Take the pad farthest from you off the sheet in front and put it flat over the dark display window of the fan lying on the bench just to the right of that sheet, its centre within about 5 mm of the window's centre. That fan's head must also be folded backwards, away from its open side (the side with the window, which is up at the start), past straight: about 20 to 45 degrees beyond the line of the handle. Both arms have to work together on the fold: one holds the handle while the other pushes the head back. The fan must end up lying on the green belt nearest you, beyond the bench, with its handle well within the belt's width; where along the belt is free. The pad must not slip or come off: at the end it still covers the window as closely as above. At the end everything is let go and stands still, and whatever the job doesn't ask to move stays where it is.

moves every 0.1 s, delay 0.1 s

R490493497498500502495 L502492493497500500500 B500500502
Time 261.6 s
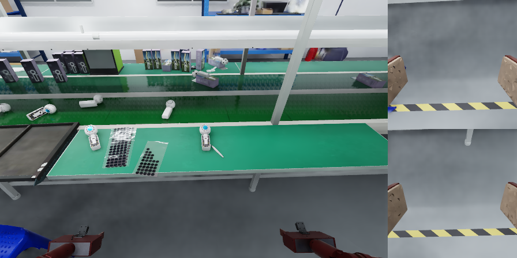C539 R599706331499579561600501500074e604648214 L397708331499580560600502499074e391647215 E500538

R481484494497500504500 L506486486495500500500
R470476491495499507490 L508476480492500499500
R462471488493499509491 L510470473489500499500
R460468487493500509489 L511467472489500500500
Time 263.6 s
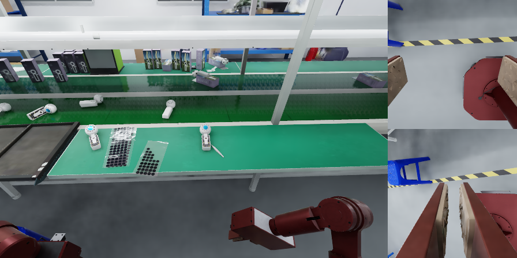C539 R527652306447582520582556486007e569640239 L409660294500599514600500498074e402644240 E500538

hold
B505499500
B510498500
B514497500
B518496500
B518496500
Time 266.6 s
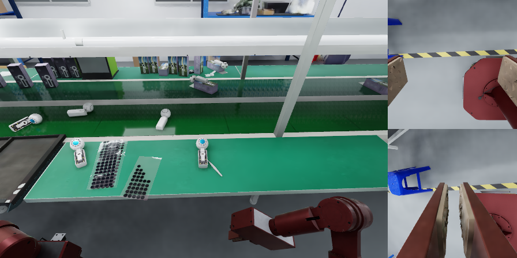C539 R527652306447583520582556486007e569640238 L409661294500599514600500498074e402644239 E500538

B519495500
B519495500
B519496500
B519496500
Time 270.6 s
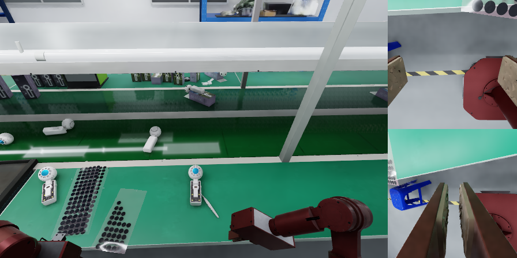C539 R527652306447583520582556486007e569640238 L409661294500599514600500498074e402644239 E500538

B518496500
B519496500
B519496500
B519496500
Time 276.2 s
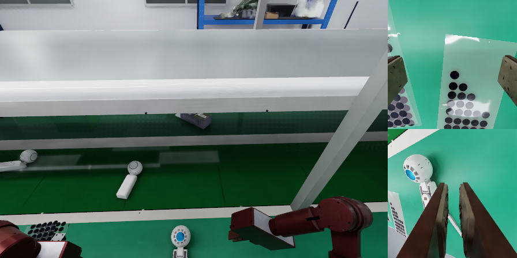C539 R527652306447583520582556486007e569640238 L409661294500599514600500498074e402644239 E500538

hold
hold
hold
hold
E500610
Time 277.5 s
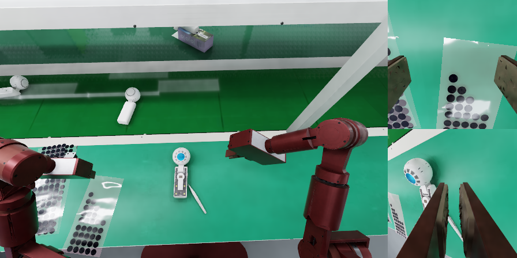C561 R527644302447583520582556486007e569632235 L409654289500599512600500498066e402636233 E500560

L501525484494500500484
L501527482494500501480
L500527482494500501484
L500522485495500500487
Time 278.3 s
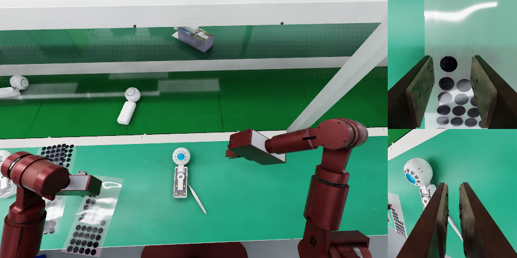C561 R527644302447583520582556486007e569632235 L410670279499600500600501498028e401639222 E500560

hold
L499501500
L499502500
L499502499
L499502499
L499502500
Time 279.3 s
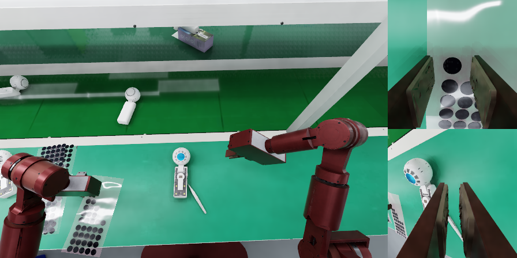C561 R527644302447583520582556486007e569632235 L409671279499600500600501499028e400639220 E500560

L500503500
L499502500
L499502500
L500503500
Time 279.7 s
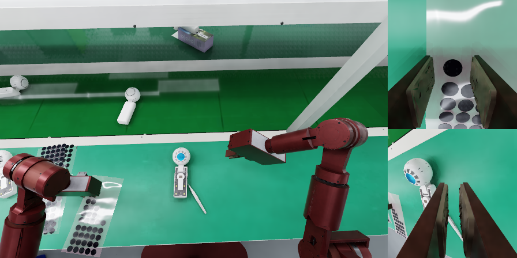C561 R527644302447583520582556486007e569632235 L409672279499600500600501499028e400639220 E500560

L500503500
hold
L500502500
L500502499
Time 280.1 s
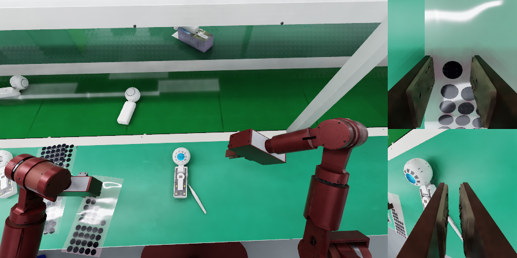C561 R527644302447583520582556486007e569632235 L409673279499600500600501499028e400639219 E500560

L499502499
L499502500
L500500500
hold
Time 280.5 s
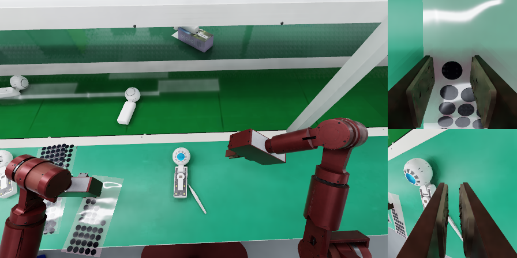C561 R527643302447583520582556486007e569632235 L409673278499600500600501498028e400639219 E500560

hold
L500499500
L500498500
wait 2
L500501499
L500501500500500500495
L500500500500500500495
L500500500500500500491
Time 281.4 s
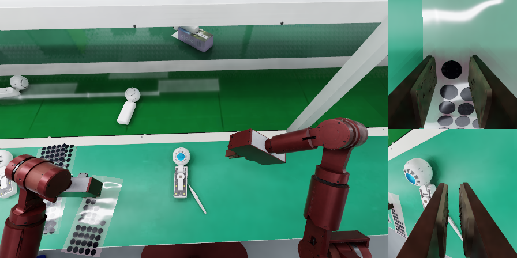C561 R527643302447583520582556486007e569632235 L409673278499600500600501498021e400639219 E500560

L500500500500500500491
L500500500500500500491
L500501500500500500492
L500501500500500500493
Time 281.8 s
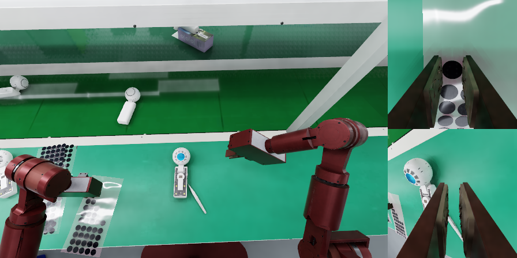C561 R527643302447583520582556486007e569632235 L409673278499600500600501498015e400639219 E500560

L500500500500500500495
L500500500500500500495
L500500500500500500505
hold
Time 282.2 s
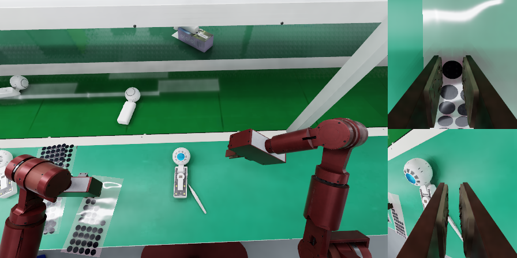C561 R527643302447583520582556486007e569632235 L409673278499600500600501498015e400639219 E500560

hold
hold
L501491500
L502482500
L512478502
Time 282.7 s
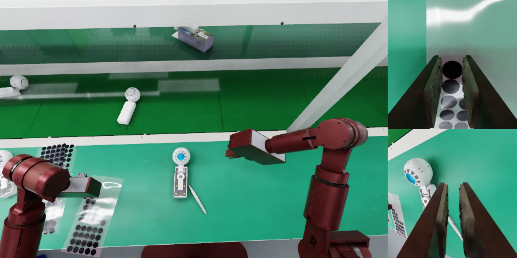C561 R527643302447583520582556486007e569632235 L409670278499600499600501498015e402639222 E500560

L522477504
L535479505
L545481507
L551489507
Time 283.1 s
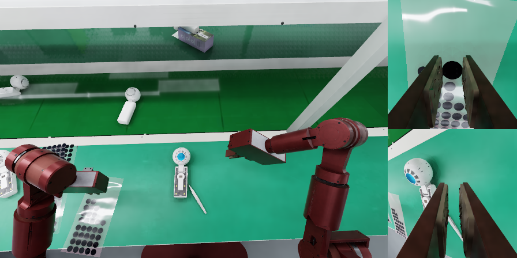C561 R527643302447583520582556486007e569632235 L426660280499600500600501499015e413636230 E500560

L554496508e524493513
L555498508e519492514
L555499508
L555499507
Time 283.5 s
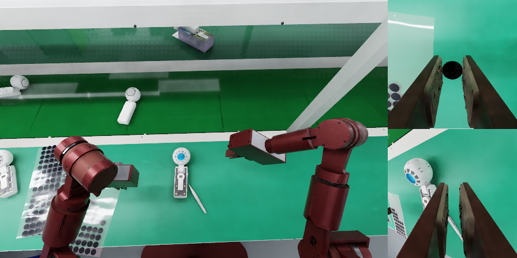C561 R527643302447583520582556486007e569632235 L450660283499600499600501499015e425632235 E500560

L555499507
L555500508e518487518
L556500508e506486530
L550503508
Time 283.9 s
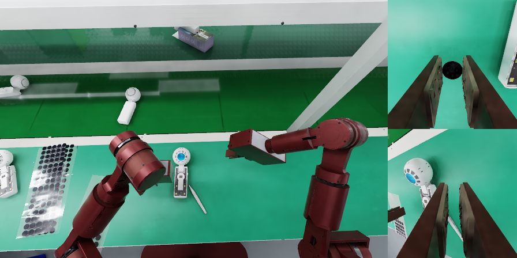C561 R527643302447583520582556486007e569632235 L474660286499600499600501499015e433627243 E500560

L546506507
L536507505
L526506505
L513503503
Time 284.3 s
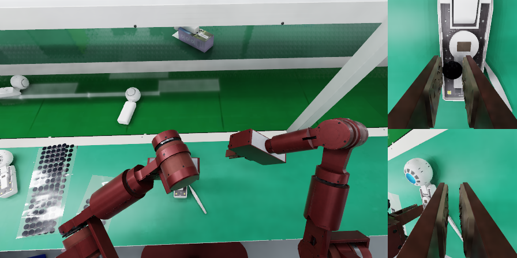C561 R527643302447583520582556486007e569632235 L488663288500600499600500498015e434622251 E500560

L503501500
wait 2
L499501501
L499501502
L500501502e489497512
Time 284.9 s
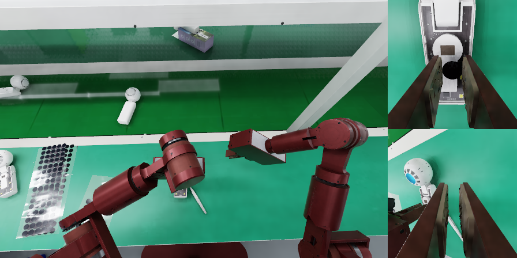C561 R527643302447583520582556486007e569632235 L488663288499600499600501498015e434620254 E500560

L500501502e486496516
L498501503
L499502502
L500501501
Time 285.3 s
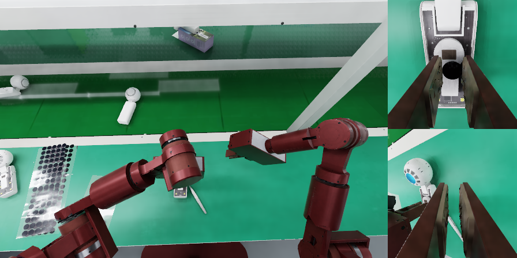C561 R527643302447583520582556486007e569632235 L488664289499600500600501498015e431619258 E500560

L500501501e488495514
L499501502e486493517
L498501504
L499502502
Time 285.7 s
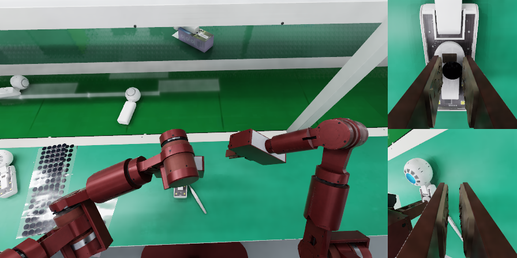C561 R527643302447583520582556486007e569632235 L488664289499600499600501498015e428617262 E500560

L499502502e492496509
L500501502e490494512
L499501502
L499502501
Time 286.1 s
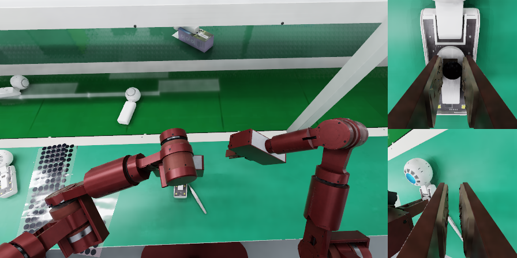C561 R527643302447583520582556486007e569632235 L488665290499600499600501498015e426616265 E500560

L499502501
L500502501e492494509
Le491493511
L500500500
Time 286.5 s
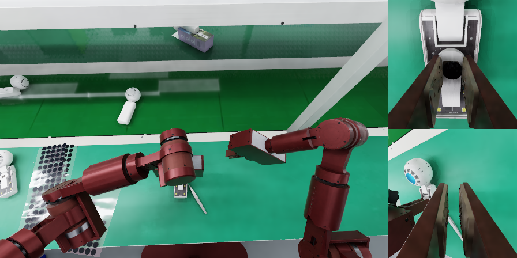C561 R527643302447583520582556486007e569632235 L488666290499600499600501498015e425615267 E500560

L500500500
hold
hold
L500500500500500500514
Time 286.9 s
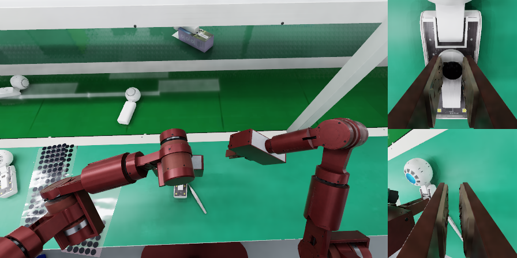C561 R527643302447583520582556486007e569632235 L488666290499600499600501498019e424614268 E500560

L500500500500500500507
hold
hold
hold
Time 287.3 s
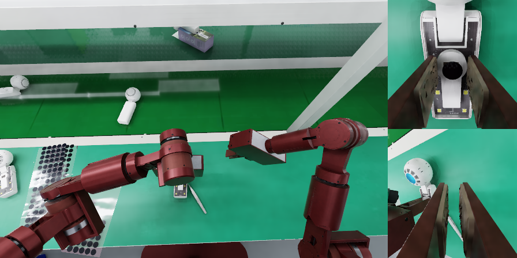C561 R527643302447583520582556486007e569632235 L488666290499600499600501498022e424614268 E500560

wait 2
L500500500500500500504
L500499500
L500494494506500500532
L500489489511499499531e491503499
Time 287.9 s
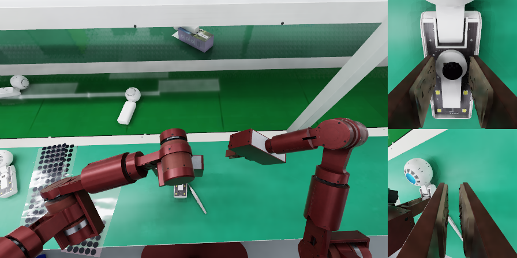C561 R527643302447583520582556486007e569632235 L488664290500600504600500499050e423615267 E500560

L500492486515500499509e490505497
L498498486518501501500
L499500487516500501500
L500500488514500500500
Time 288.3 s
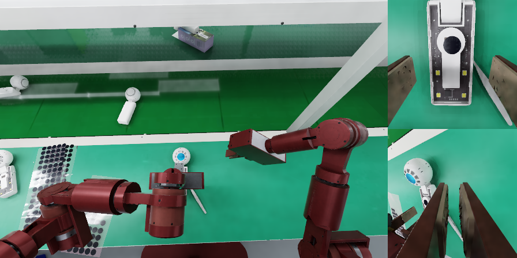C561 R527643302447583520582556486007e569632235 L488662283500595530600500499059e421617264 E500560

L500500493508501500500
L500500498
hold
hold
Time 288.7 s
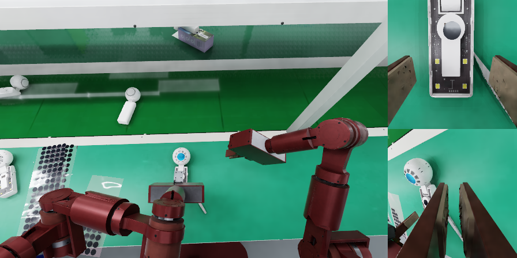C561 R527643302447583520582556486007e569632235 L487663282500594533600500498059e420619262 E500560

hold
L499508501
L499516503
L500519504
L500519504
L499510502500500500487
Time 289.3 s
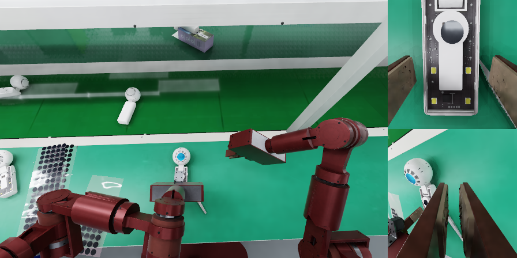C561 R527643302447583520582556486007e569632235 L487669284501594534600500499059e419620262 E500560

L499502500500500500487
hold
hold
hold
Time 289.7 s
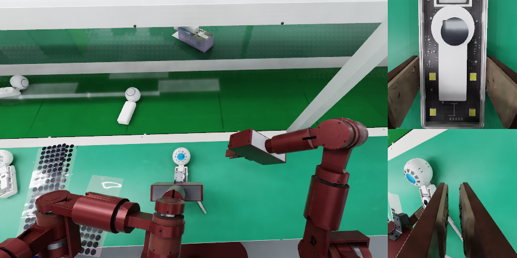C561 R527643302447583520582556486007e569632235 L487670284500594534600500499047e418620262 E500560

hold
L500500500500500500460
L500500500500500500460
L500500500500500500460
L500500500500500500460
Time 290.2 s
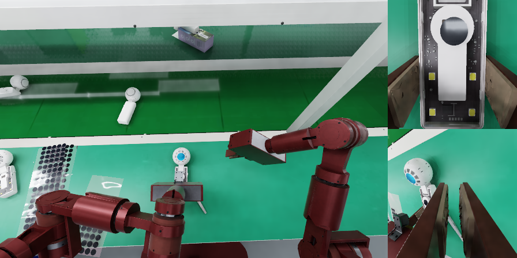C561 R527643302447583520582556486007e569631235 L487670284500594534600500499044e418620262 E500560

L500500500500500500460
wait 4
R491494501501500501500 L500491500
R482489503502499502500 L500481500
R470484504503499504500 L501475500500506500490
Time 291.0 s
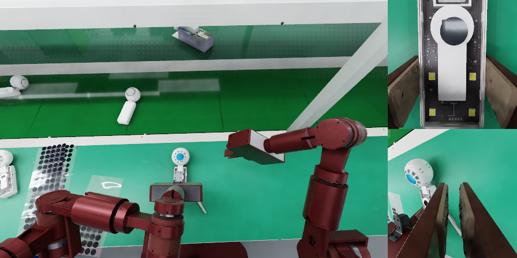C561 R523641303446582521581557488007e567631236 L486667284500594534600501499044e418619263 E500560

R462481505503499505500e495496508 L501472500500513500490
R459484505503499505493e499498508 L500473501500514500490
R459488505504499505493 L500476501500513500490
R460493505504499506500 L500487501500507499490
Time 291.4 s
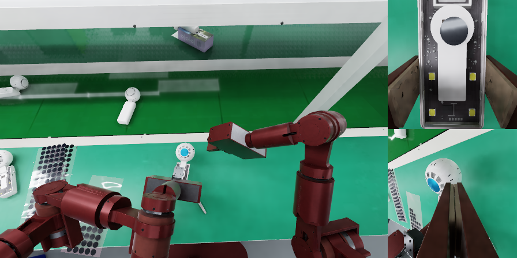C561 R504634306439575525576565492000e564629238 L487655284507594533597500478044e418616267 E500560

R461497505504499506500e500501501 L500497500
R468500503503499504500e508502505
R476501503502499503500
R487501502
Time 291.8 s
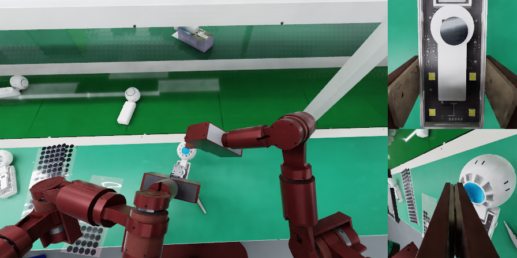C561 R492634307434570527572569496000e563629238 L487654284508594533597500477044e417615268 E500560

R497500500e504501502
Re505501503
hold
hold
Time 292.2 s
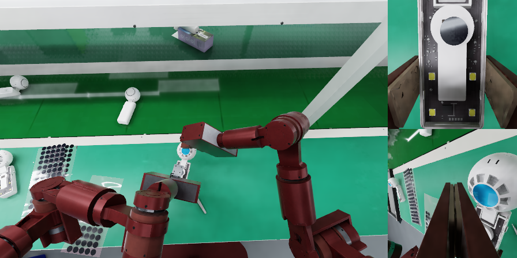C561 R491634307434570527572569496000e563629238 L487654284508594533597500477044e417615268 E500560

hold
R501510501
R501519501
R501518502
R502515504e519506505
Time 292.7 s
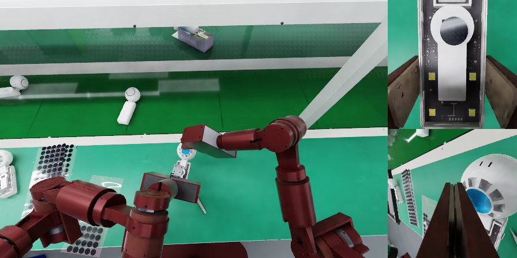C561 R491640308434570527572570496000e566631237 L487654284508594533597500477044e417615268 E500560

R502514505e521505508
R503513506
R501513505
R501513504
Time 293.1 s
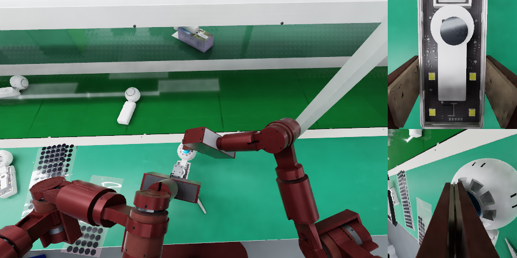C561 R492645310434570527572570496000e571632238 L487654284508594533597500477044e417615268 E500560

R501513503e512503503
R501514503e514503503
R502514502
R501513500
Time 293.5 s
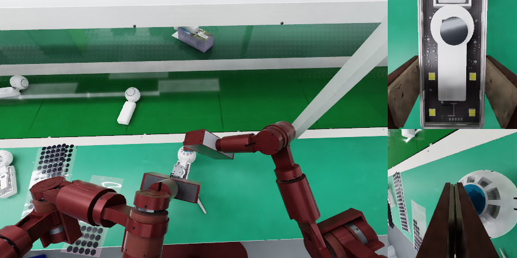C561 R492651312434570527572570496000e574633238 L487654284508594533597500477044e417615268 E500560

R500508500
R500502499
hold
hold
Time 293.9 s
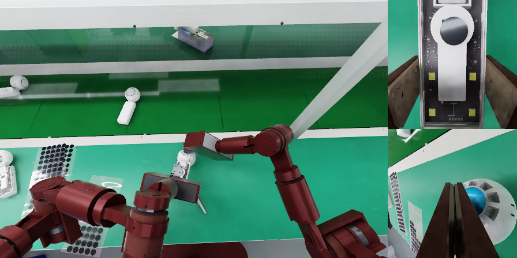C561 R492653312434570527572570495000e575633237 L487654284508594533597500477044e417615268 E500560

hold
R508492499
R515484497
R525484491500501497514
R532485486499501495514
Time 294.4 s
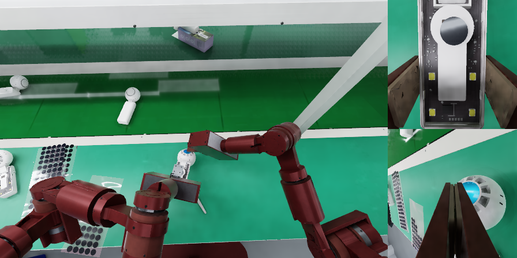C561 R500646308436572527574568495011e579634238 L487654284508594533597500477044e417615269 E500560

R538488481497501493529 L500500510502500500490
R544489477497501491524 L501500520
R544490477497501491528 L500500531504501499490
R543490477497502491523 L499499539506501499490
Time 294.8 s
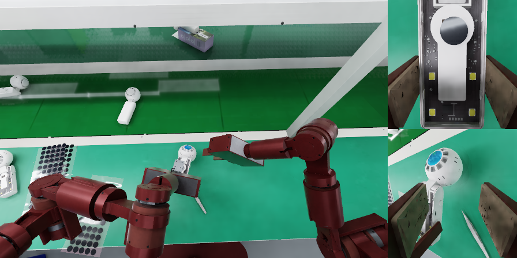C561 R518642298446581524581557490059e584634239 L488654293509592537597500476044e415612272 E500560

R534492481497501493517 L499499546506500499490
R525494486498501495512 L500499550506500498490
R513497493 L500499551507501498490
R503499499 L500499551507501499490
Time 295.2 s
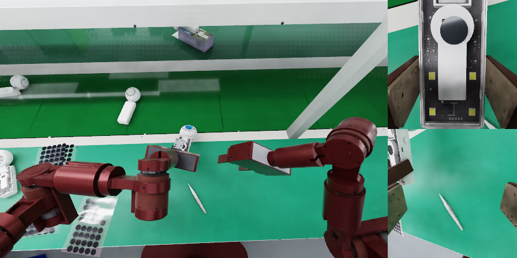C561 R527640293452584523585552488074e588634240 L488654312512589545597499475044e411609276 E500560

L499499550507501499490
L499499550507501498490
L499500551507500498490
L500502551507501498490e502497502
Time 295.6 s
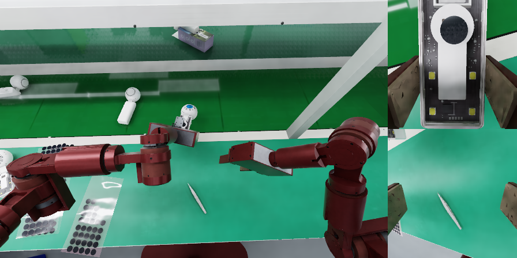C561 R527640293452584523585552488074e588634240 L488654337515582555596500474044e409605279 E500560

L500506545506501499490e504500500
L500509539505500499490
L500511534503500499490
L500512530502500499490
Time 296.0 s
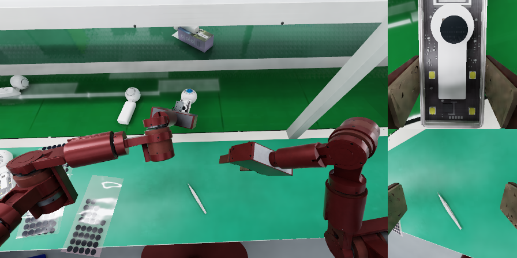C561 R527640293452584523585552488074e588634240 L488658353517579560596500473044e411603280 E500560

L501514529
L500516528502501500490
L500515523
L500514518
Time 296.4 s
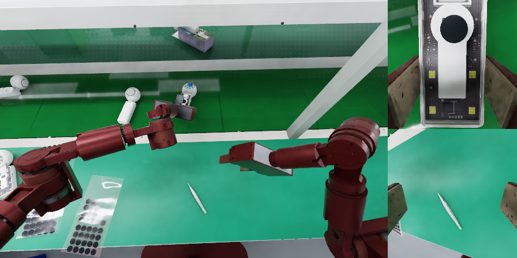C561 R527640293452584523585552488074e588634240 L488665365517577561596500472044e416602281 E500560

L501507509
L501501502
hold
hold
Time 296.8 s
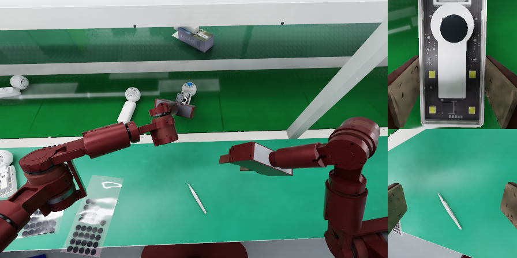C561 R527640293452584523585552488074e588634240 L488666367517577561596500473044e418601280 E500560

hold
L500501500
L500502500
L501502500
L500503500
L500502500
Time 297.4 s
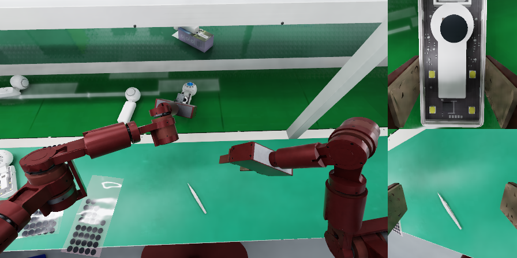C561 R527640293452584523585552488074e588634240 L489666367518577561596500472044e418601280 E500560

L500503500
L500503500
L500503500
L500502500
